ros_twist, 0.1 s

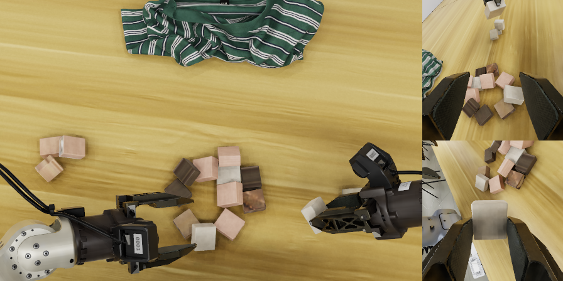R 242 -132 122, -10 74 -66, 64 -46 -61, 29. L 205 29 125, 34 -84 -42, -91 -20 -35, 49. Camera 93 -19 774, 32 5 -95, 16 -99 0

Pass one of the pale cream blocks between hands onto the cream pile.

right_twist: {linear: {x: 0.018, y: -0.132, z: -0.045}, angular: {x: -0.59, y: -0.35, z: 0.20}}
right_gripper: {position: 0.000}
left_twist: {linear: {x: -0.015, y: 0.010, z: -0.055}, angular: {x: 0.52, y: 0.01, z: 0.11}}
left_gripper: {position: 0.050}
